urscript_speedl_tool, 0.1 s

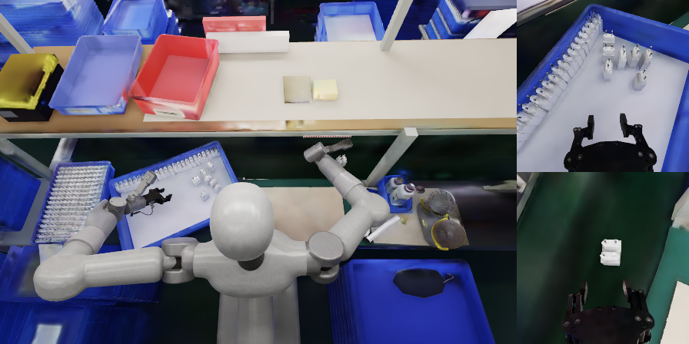R 346 1234 718, 49 80 34, 38 15 -91, 57. L -458 1159 500, 41 71 57, 81 0 -58, 42. Camera 1313, -2 89 46, 100 2 0

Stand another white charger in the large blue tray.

speedl(in_tool([-0.005, -0.002, 0.048, 0.02, -0.02, -0.01]), a=5) # right
rq_move(45) # right
speedl(in_tool([0.000, 0.000, 0.000, 0.00, 0.00, 0.00]), a=5) # left
rq_move(103) # left
